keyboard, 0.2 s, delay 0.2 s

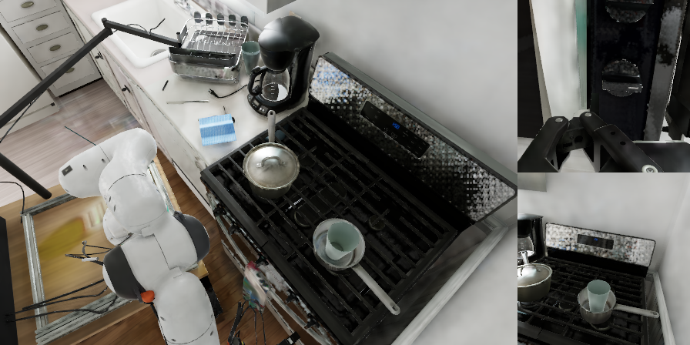R 108 1032 72, 80 12 59, 8 -99 10, 68. Camera 976, 0 84 54, 100 0 0

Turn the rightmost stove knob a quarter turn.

> f2 i1
